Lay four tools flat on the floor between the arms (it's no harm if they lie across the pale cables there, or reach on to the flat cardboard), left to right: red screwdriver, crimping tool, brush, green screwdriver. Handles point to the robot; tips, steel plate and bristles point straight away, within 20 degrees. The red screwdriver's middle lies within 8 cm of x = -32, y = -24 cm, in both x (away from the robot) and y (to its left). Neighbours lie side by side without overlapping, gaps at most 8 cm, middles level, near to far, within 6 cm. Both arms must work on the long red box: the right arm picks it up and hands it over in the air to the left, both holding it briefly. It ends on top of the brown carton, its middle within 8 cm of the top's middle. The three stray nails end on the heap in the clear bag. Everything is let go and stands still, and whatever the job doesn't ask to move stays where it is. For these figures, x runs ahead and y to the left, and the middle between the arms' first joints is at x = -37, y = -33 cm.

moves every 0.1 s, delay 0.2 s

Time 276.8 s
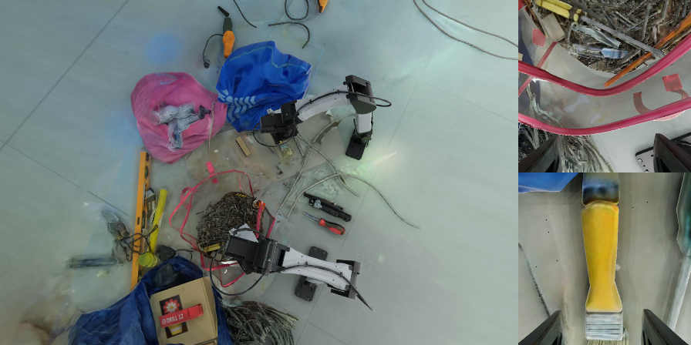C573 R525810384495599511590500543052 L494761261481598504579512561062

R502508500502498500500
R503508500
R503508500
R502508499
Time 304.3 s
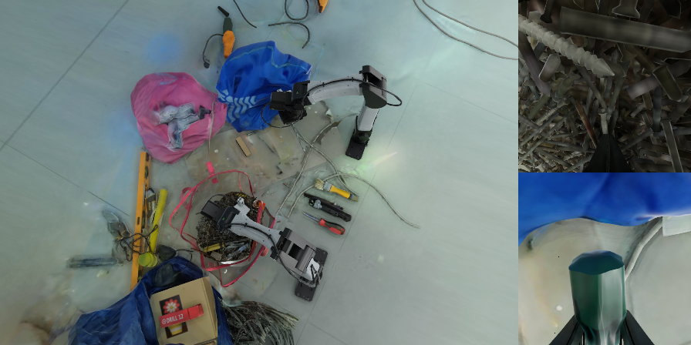C573 R533803402494599514592501538025 L469812292487599505578513439000

R498491497499499503490
R499491497
R499491496
R499491496
R499491497
R499491497
R499491497
R499491497
R499491497
R498491497
R498493497
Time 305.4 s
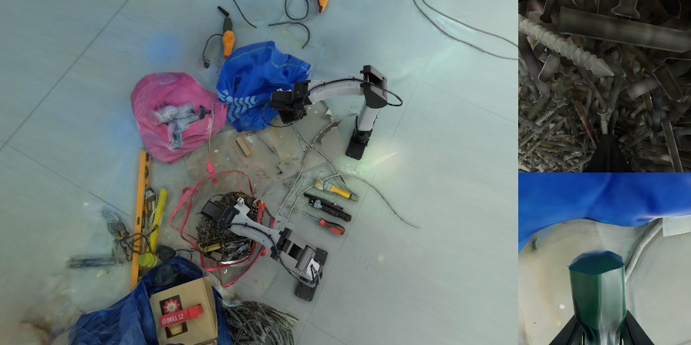C573 R533802402493599513592502538025 L469812292487599505578513439000

R498496498
R498497498
R498497498
R498497498
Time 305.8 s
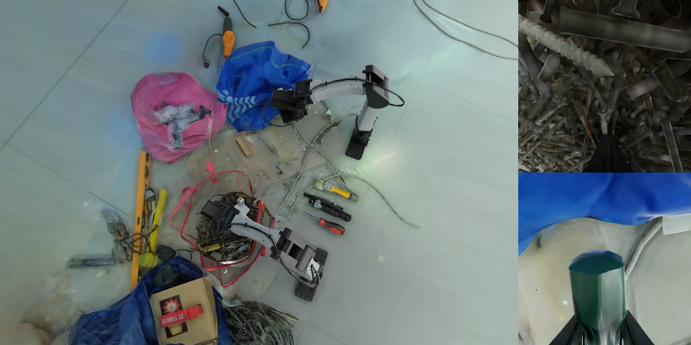C573 R533801402492599513592503538025 L469812292487599505578513439000

R498497498
R498497498
R499497499
R499498499
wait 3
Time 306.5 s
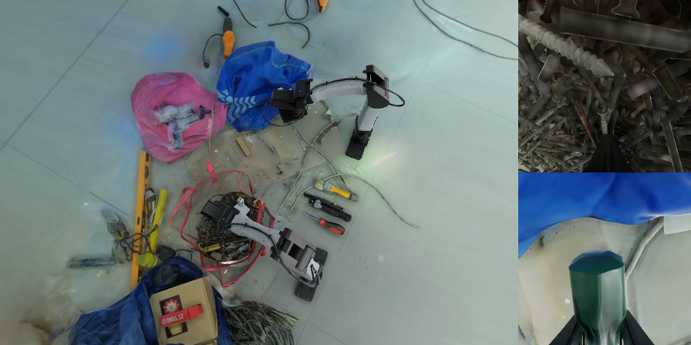C573 R533801402491599513592503539025 L469812292487599505578513439000

R508498492500486498490
R516496485500473495490
R527495474500455492490 L500500500500500500516
R536499468500443489490 L500500500500500500516
R542502465500436488490 L500500500500500500511
R542503464499433488490 L502500499
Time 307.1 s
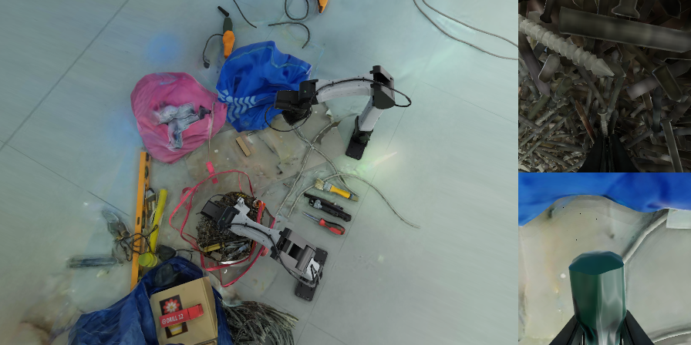C573 R540796394491599510569499573025 L469812292487599506578514439015

R542503464499431488490 L506481501
R541504464498430488490 L509462504
R542506465498430489490 L511437507
R542507465497430489490 L508417515503499505500
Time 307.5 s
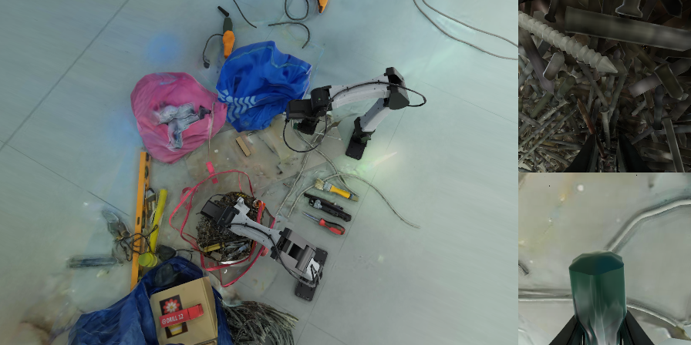C573 R550793385495600506516495599025 L472811290492600503578508438015

R543509465496430490490 L510409528505505509505
R543511465496430490490 L519413535505511509505
R544513465495431490490 L535437545503523505512
R545514465495431490490 L544457552501533503510
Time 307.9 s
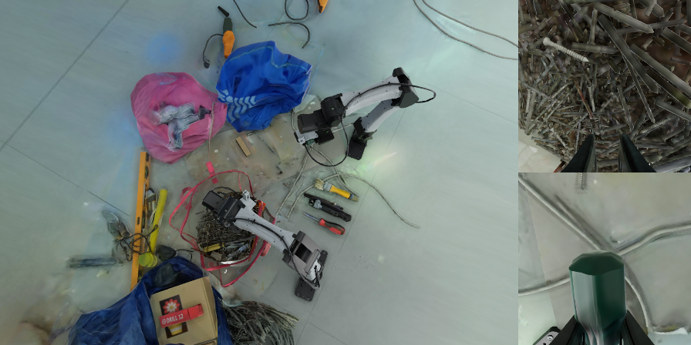C573 R561792373499600502447498585025 L479788296494600501574505433019

R546516465495432491490 L552474555501540501513
R546518466494432491490 L554485556501543500509
R546520467494433491490 L557502551500541498509
R547521467494433492490 L560513548500539497505
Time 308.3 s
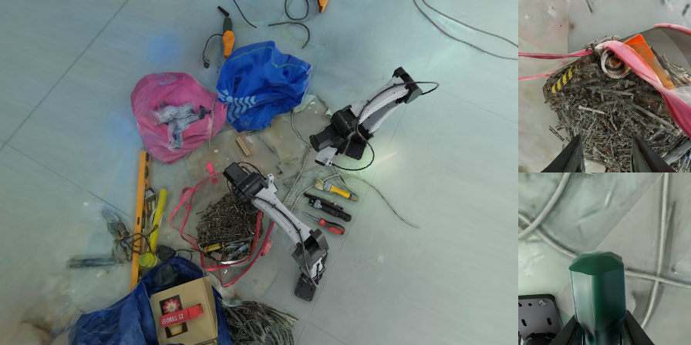C573 R573794360504600499404504529025 L496779313495600502542504409037

R546522467493433493490 L562525541500533497500
R546523468493434493490 L562536535499528497500
R544527471494436494490 L557546526498523497500
R543532474495438494490 L552550522498519497500
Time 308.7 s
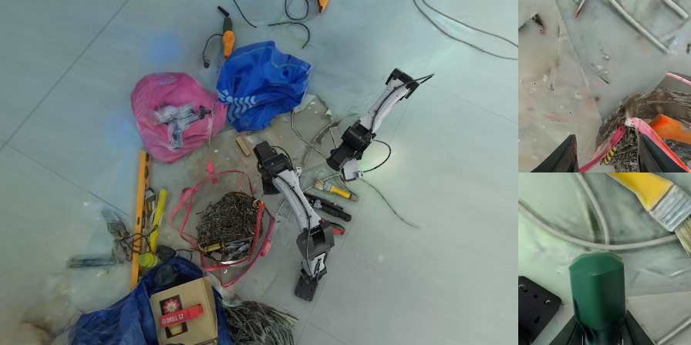C573 R586798348508600496409505459025 L516787327497600501504501400041

R534541485497451494490 L534546512499512497500
R525547496500462495490 L518542505499506497500
R516547506502475495490 L508525500500502498500
R513544510504482495490 L505510500
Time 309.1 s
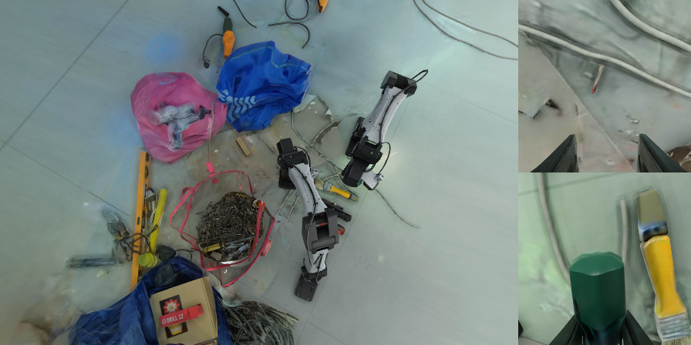C573 R595808337511599493446500416025 L529805333499600499487499401041

R511531511504489495490 L503500502
R511521511504493495490 L502498503
R510514510504496495490 L502498504
R510512509504497495490 L502498503
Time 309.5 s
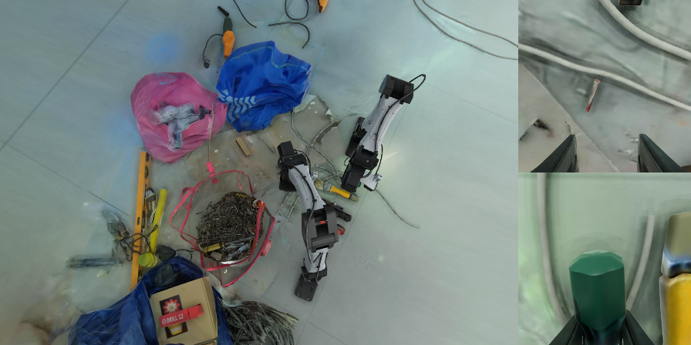C573 R595815337511599494455500410025 L529807332499600498487498401041

R510512509504498495490 L502498503
R510512509504498495490 L502498503
R510512509504498495490 L502498503
R510512509504499495490 L502498503
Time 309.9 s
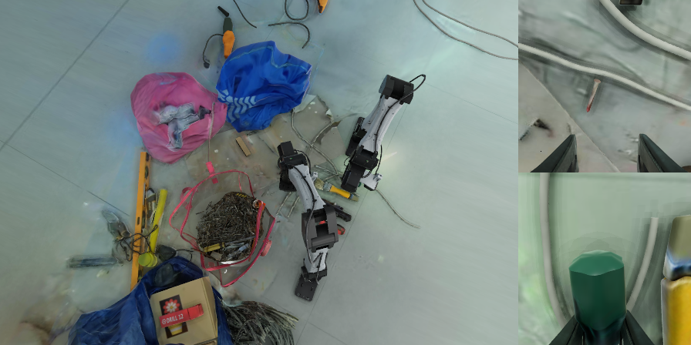C573 R595815337512599494457500410025 L529807332499600498487498401041

R510512509504499495490 L502498502
R509512509504499496490 L502498502
R509512509504499496490 L502498501
R509512509504499496490 L501498501
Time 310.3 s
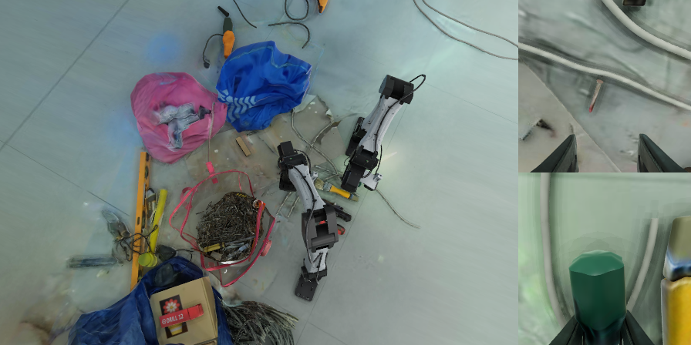C573 R595815337512599494457500410025 L529807332500600499487499401041

R509512509504499496490 L500498501
R509512509504499496490 L500498501
R508510508504499496490 L500498501
R506506505502499497490 L500498501
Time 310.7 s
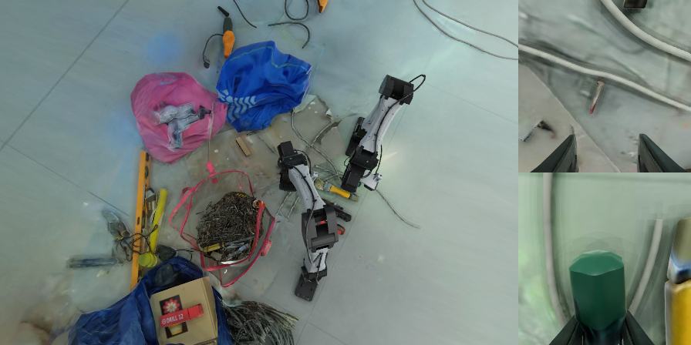C573 R596817339513599497457503410025 L530807333500600499487499401041

R503503502 L500498501
R502502501 L500498501
R502501501 L500498501
R502501501 L500498501
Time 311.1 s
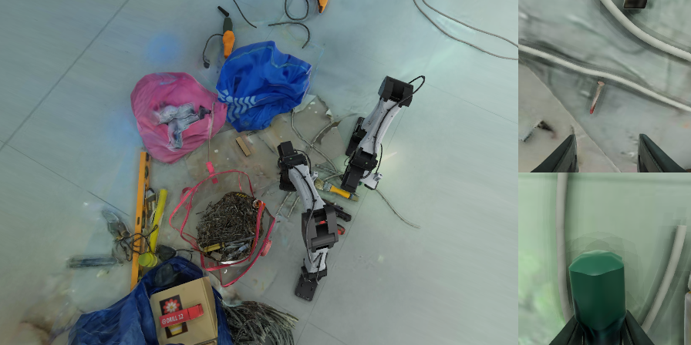C573 R597817339515599498457504410025 L530807333500600499487499401041

R501501501 L500498501
R501501501 L500498501
R501501501 L500498501
R501502501 L500498501
R501501501 L500498501
R501501501 L500501501500499500500
R501501501 L500504502
R501501501 L500506502500498500500
R501501501 L501508501500497499500
R501501501 L501511499498496499500
R501501501 L502513497497496499500
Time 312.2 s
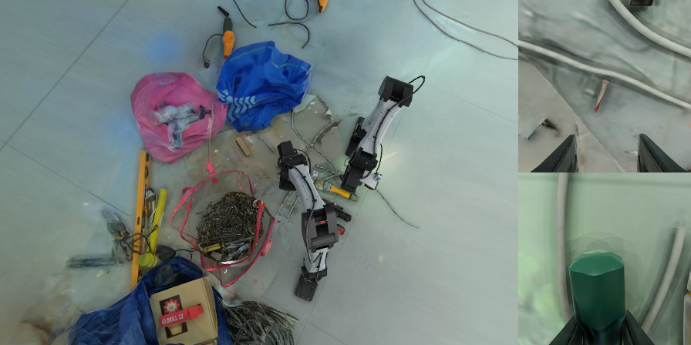C573 R597817339515599497458504409025 L529807334500600502487501401041

L501515497497496499500
L502518497497495499500
L502518496496495499500
L502519496495495499500
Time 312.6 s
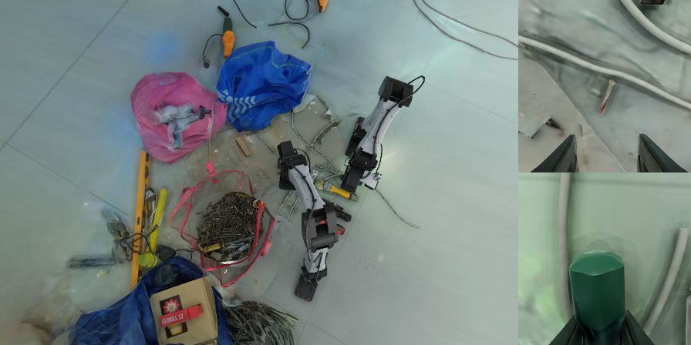C573 R598818339515599498458505409025 L529808335500600503489503401041

L502520496495496499500
L502519496495496499500
L503519495495496499500
L503520496496496499500
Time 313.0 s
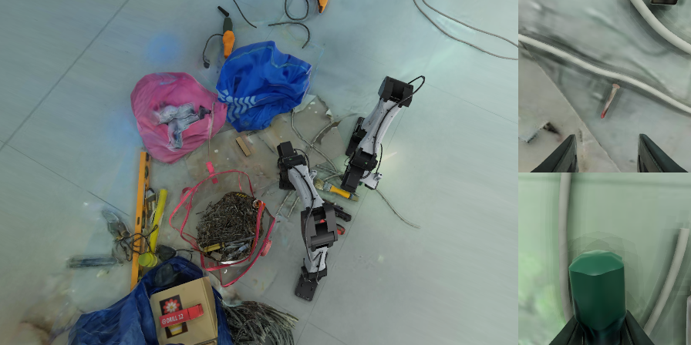C573 R598818339515599498458505409025 L529810335500600502492502400041

L503520496496496499500
L503520495495497499500
L503520495495497499500
L503519495496497499500
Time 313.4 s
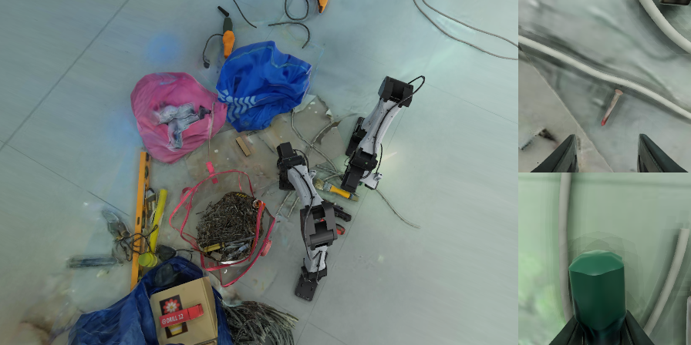C573 R598818339515599498458505409025 L529813335500600502494502400041

L503520495496498499500
L504520494496498499500
L504519494495498499500
L504519494495498499500
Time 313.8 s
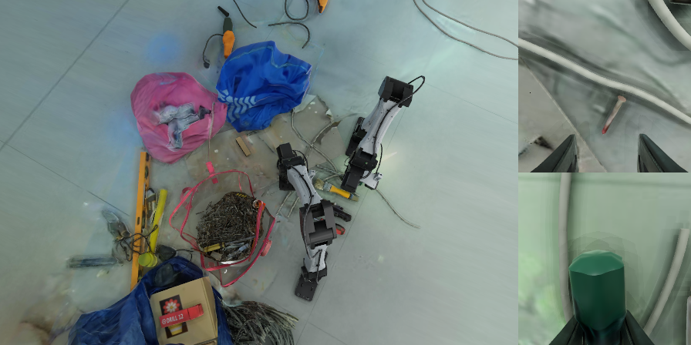C573 R598818339515599498458505409025 L529816336500600503495503400041

L503520495496499499500
L503520494496499499500
L504520493495499499500
L503520493495499499500
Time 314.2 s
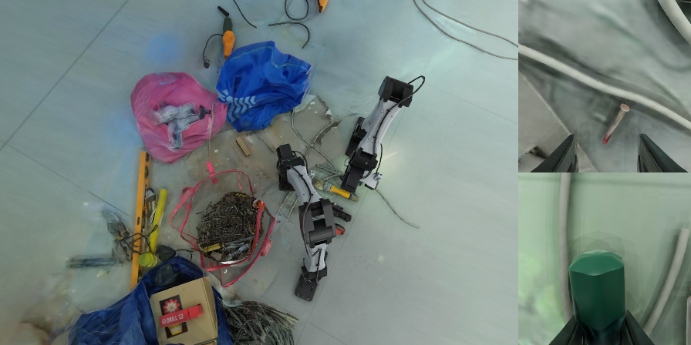C573 R598818339515599498458505409025 L529818336500600503496503400041

L503519494496499499500
L503520494496499499500
L500500500500500500500
hold
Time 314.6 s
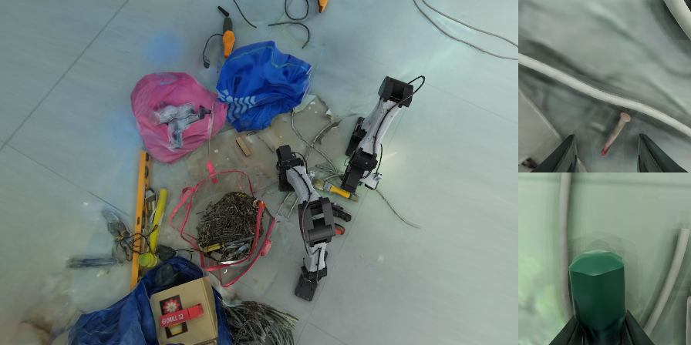C573 R598818339515599498458505409025 L529820336500600502496502400041

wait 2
L500502500
L500503500
L500503500500500500460
L500503500500500500460
L501503498499500500483
L501504497
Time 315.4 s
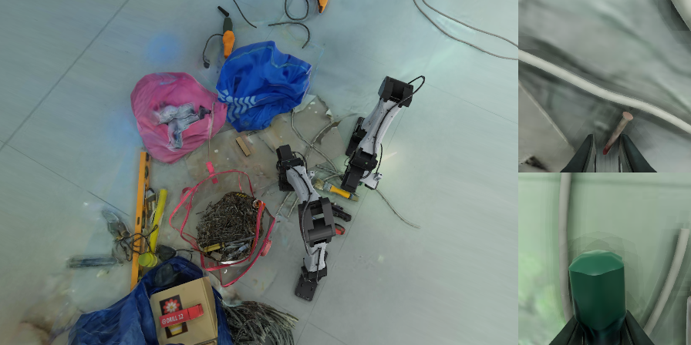C573 R598818339515599498458505409025 L529819337499600504496504400003

L501504497
L501504497
L501487498
L501470498
L499452505
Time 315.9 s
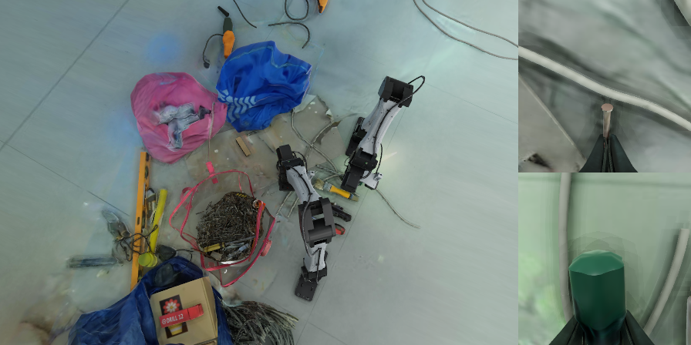C573 R598818339515599498458505409025 L529819335500600501496501400003

L497438515505500501498
L497452515506500501498
L498473511506500501498
L499489504
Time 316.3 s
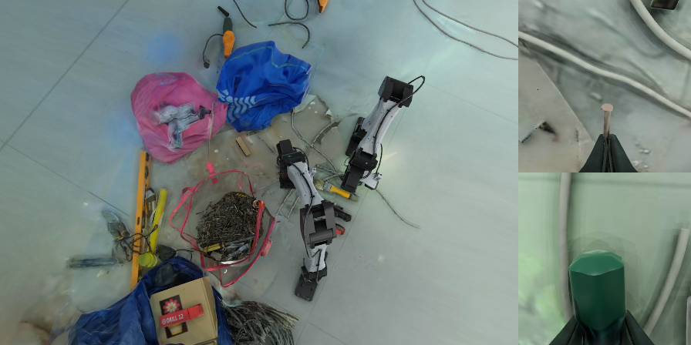C573 R598818339515599498458505409025 L529805337500600501496501400003

L499494502
L499494502
L499494502
L499494502
L499494502
L499494502
L500494502
L500495502
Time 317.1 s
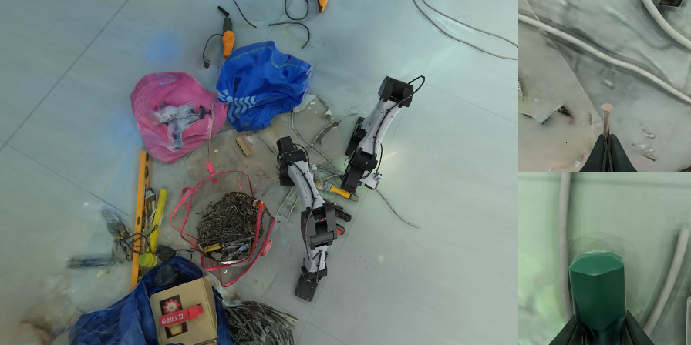C573 R598818339515599498458505409025 L529804337500600503496503400003

L500496501
L499497501
L499497500
L500497500
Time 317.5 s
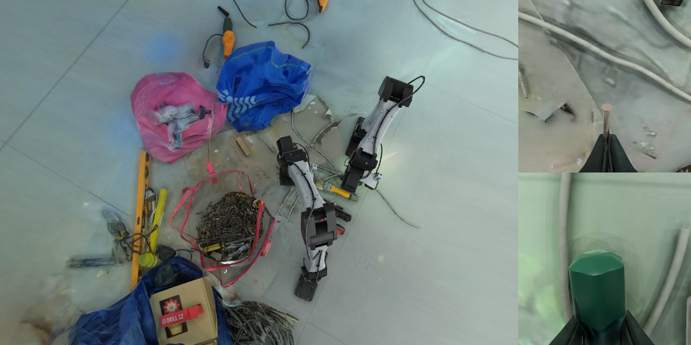C573 R598818339515599498458505409025 L529803338500600503496503400003

L500497501
L500498500
L500498500
L500498500
hold
L500498500
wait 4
R500500500500500500515 L499481500
R500500500500500500515 L498462499499499500498
R500500500500500500512 L478451495502489501498
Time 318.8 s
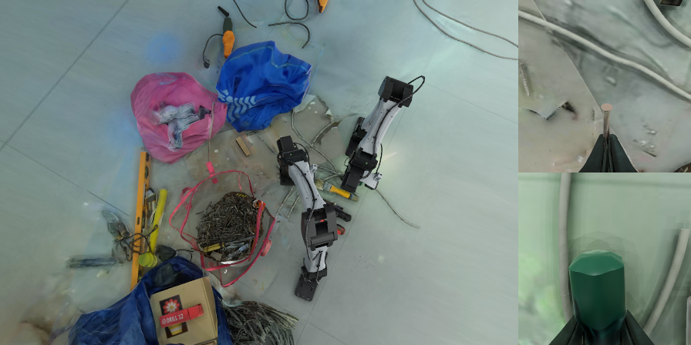C573 R598818339515599498458505409026 L529801337500600502496502400003

L459452489504479502498
R499493499497500501500 L441461477504469502498
R498485497493500503500 L432468471504464502498
R498477495489500504500 L433478463502464501498
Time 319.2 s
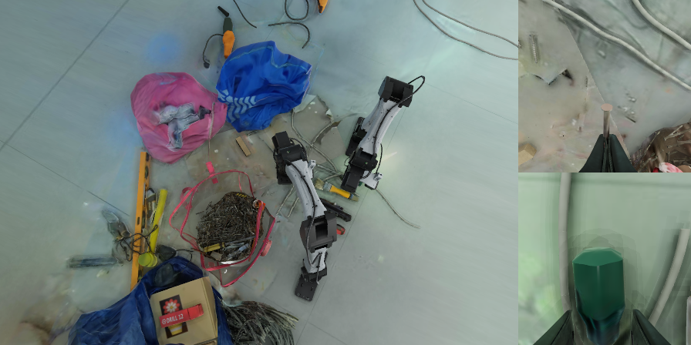C573 R598818339515599498458504409038 L520785333499600504511504401003

R498473495487501505500 L435485458501464501498
R496464500493502503500 L439494452500466500498
R493455504497504501500 L441499447499468500498
R467461509500517500500 L445507445498470500498
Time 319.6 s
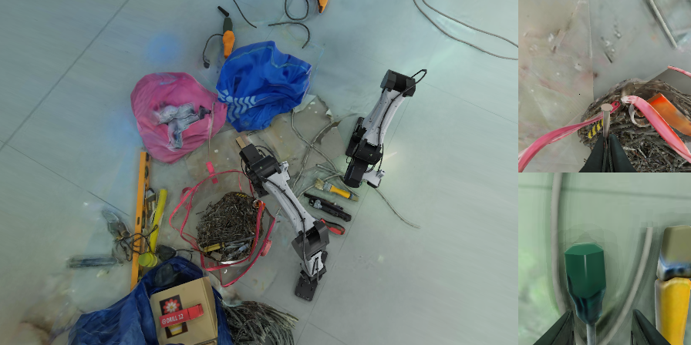C573 R598810339511599488458493409038 L497778319497600505547506412003

R442470515500529500500 L448514444498472499498
R429484526503536499496 L456531452498478500498
R428490530505537499500 L460544460499483501498
R427492531506537500495 L472555470498490501498
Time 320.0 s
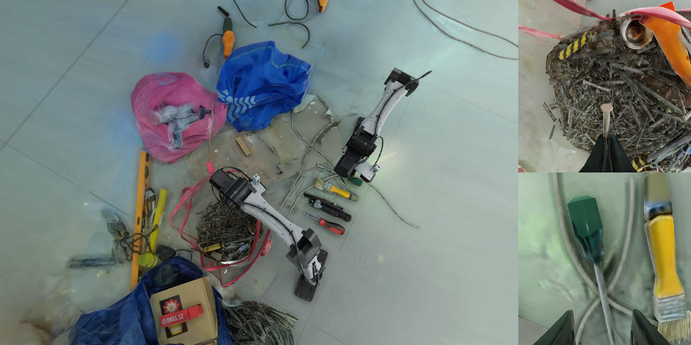C573 R584801346511599488435498424037 L478780302494600506571509431003

R426492534507538501500 L479559476498494502498
R424493536508539501495 L485560481498498502498
R424493538509541501500 L487560481498499502498
R424493540509543502500 L489553482497499502498
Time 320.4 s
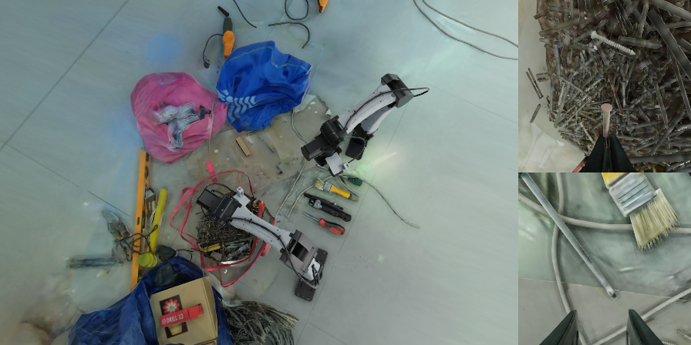C573 R560800356510599490410504457031 L468796296488599508577515438003

R425493541509544503500 L493549482497499500498
R425493542509545503495 L498538485496499498498
R425494542509546503495 L503530487495499496498
R425494543509547503495 L504523489495499496498
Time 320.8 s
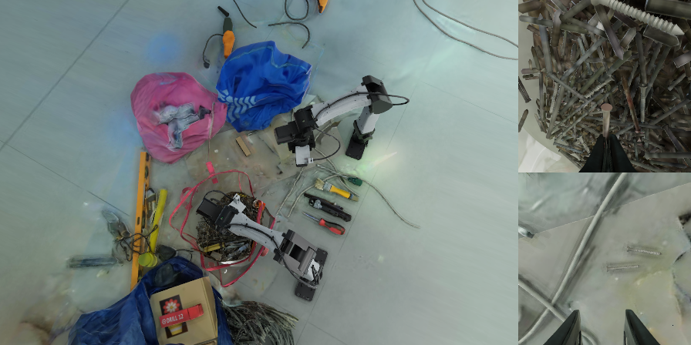C573 R536799367506600494400506500027 L464807294481598511576521438003

R426494544509547504500 L503520490495499496498
R425494545509548506495 L504520491495499496498
R426495545508548507500 L503520491495499496498
R433502543507551508500 L503520490495499496498
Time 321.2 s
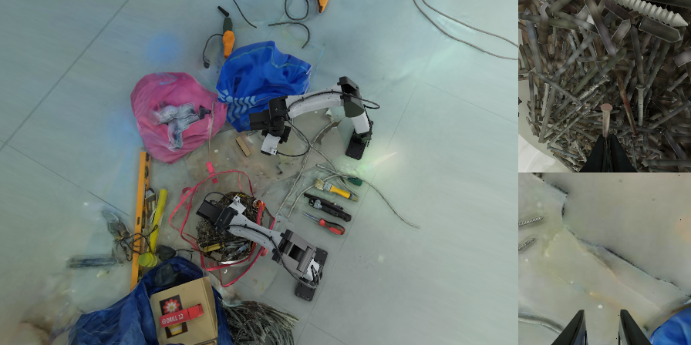C573 R511798379502600498410502543021 L464807294482598511576521438003

R439509540506554509500 L503520491496499496498
R463519529504551505500 L503520491496499496498
R482525520503547502500 L503520491496499496498
R495516513502533500500 L503520491496499496498
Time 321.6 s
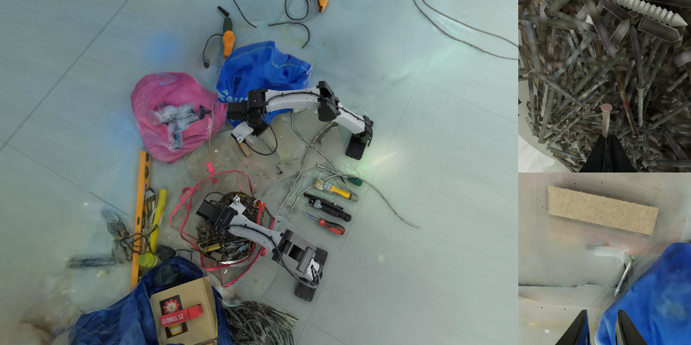C573 R492802389496600503440495580020 L464807294482598511575521438003

R497508511502522500500 L504520491496498496498
R499505510502513500500 L504520490496498496498
R499504510503508500500 L503520490496498496498
R499503510503506500500 L503520491496498496498
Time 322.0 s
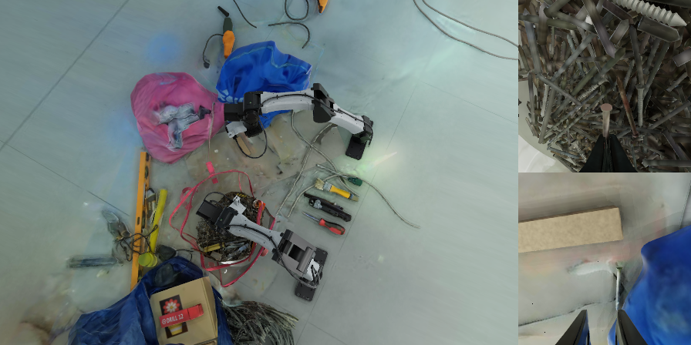C573 R491805389497600503461496592020 L464807294482598511575521438003

R500503510503504500500 L503520491496498496498
R500503510503504500500 L504520491496498496498
R500503510503504499500 L504520491496498496498
R500502510503504500500 L503520491496498496498
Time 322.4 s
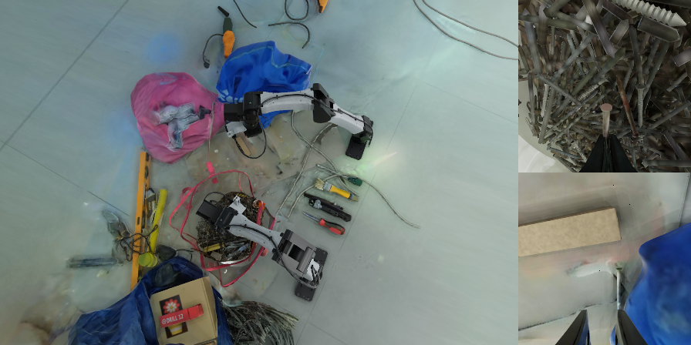C573 R491806389496600503463496593020 L464807294482598511575521438003

R499501510503504500500 L504520491496498496498
R499501510503503500500 L503520491496498496498
R499501510503503500500 L504520490496498496498
R499501510503503500500 L503520491496498496498
R499501510503503500500 L503520491496498496498
R499501510503503500500 L503520491496498496498
R499501510503503500500 L504520491496498496498
R499501510503503500500 L503520491496498496498
R499501508502503500500 L503517491496498497498
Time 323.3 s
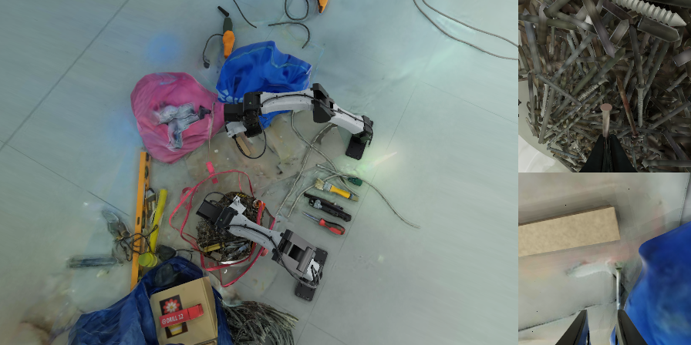C573 R491806390497600505464494593020 L464809293483598510576520437003

R499501505 L502513492497498498498
R499500502 L502513492497498498498
L502512492497499498498
L501512493497499498498
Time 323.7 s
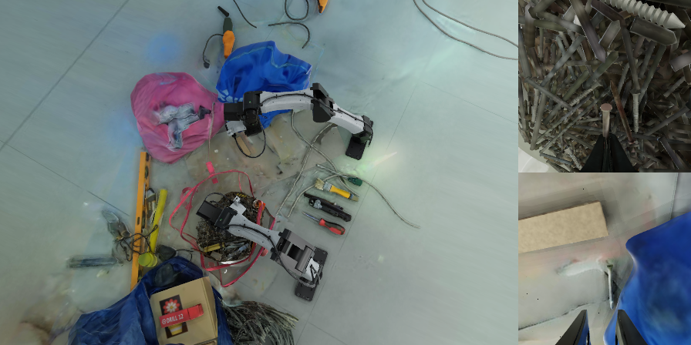C573 R491806391497600506465493594020 L465809293483598510576519437003

L501512493497499498498
L501512493497499498498
L501512493497499498498
R498503502503496499500 L502512493497499498498
R497505502506492498500 L502510494497499498498
R496507502509488498500 L501507496
R496508501512484499500 L501504497
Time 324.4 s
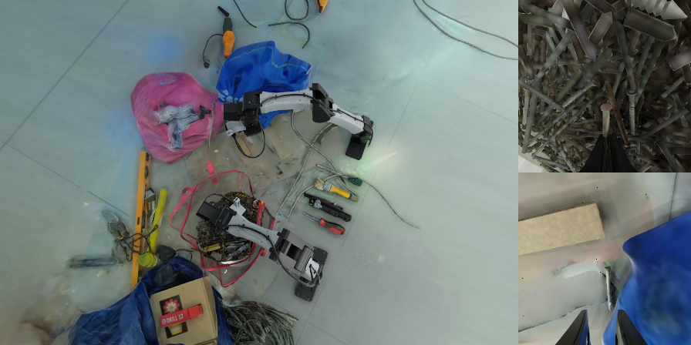C573 R490808392497600509464491593020 L465811292485598508576517438003

R496508500512482498500 L501503498
R497510498512482495500 L501503498
R500515498510485494500 L501503498
R498516500508488495500 L501503498
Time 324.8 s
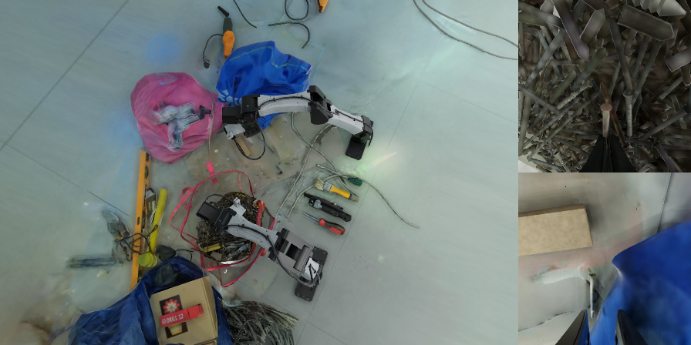C573 R489810393497598519452482586020 L465812292485599508576517438003

R500515501505492495500 L501503498
R500516501503494494500 L501503498
R500512502503496495500 L501503498
R499505503502497498500 L501502499
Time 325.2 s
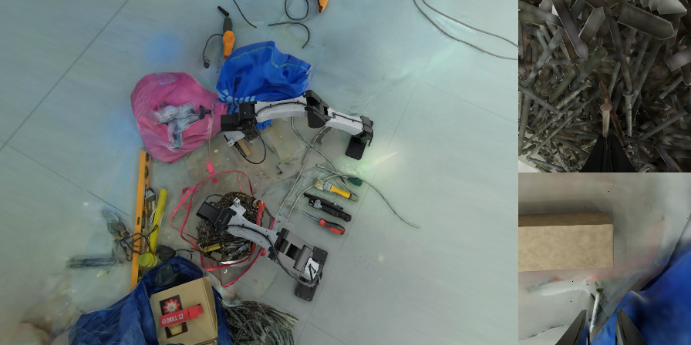C573 R488815392501597522445482582020 L465812292485599507576516438003

R498499503502497500500
R499497503502498500500
R499498502
R498498502
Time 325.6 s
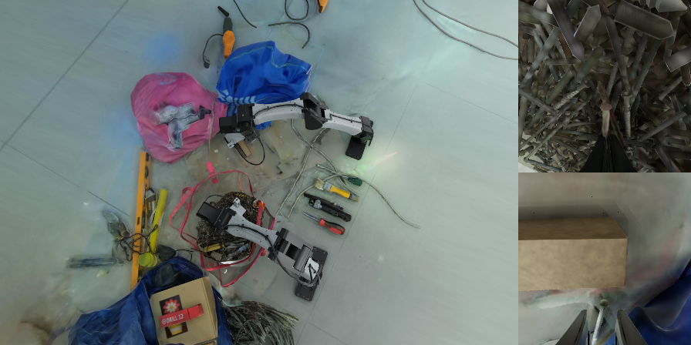C573 R489817392503597523444482581019 L465812291485599507577516438003

R498497502
R499497502
R499497502
R499498502
